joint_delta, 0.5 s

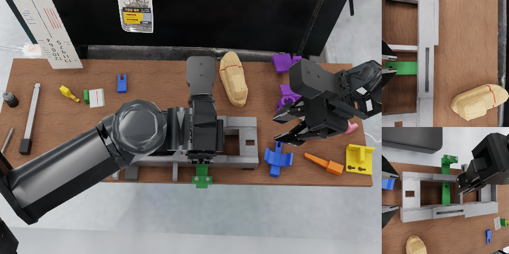R joints -64 -52 83 -86 -30 16 57, 487 -185 217, -1 58 -82, 100 3 0, 36. L joints -47 13 -63 -81 115 31 84, 470 -26 182, 34 1 -94, 4 -100 0, 11. Camera 144 -27 936, 42 2 -91, 5 -100 0

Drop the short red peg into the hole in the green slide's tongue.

R500500500500500500500501 L472497434536509464451489
